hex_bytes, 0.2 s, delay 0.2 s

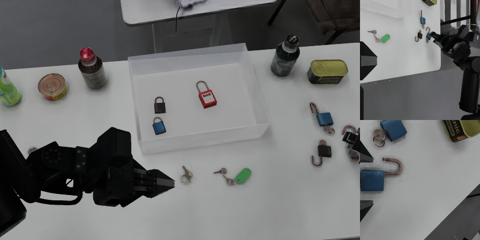R 461 826 385, 24 87 44, 88 0 -47, 54. L -28 614 206, 83 56 6, 7 0 -100, 0. Camera 870, 0 88 48, 100 0 0

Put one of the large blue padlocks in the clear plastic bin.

804802873808800805901800800800800800800FFF
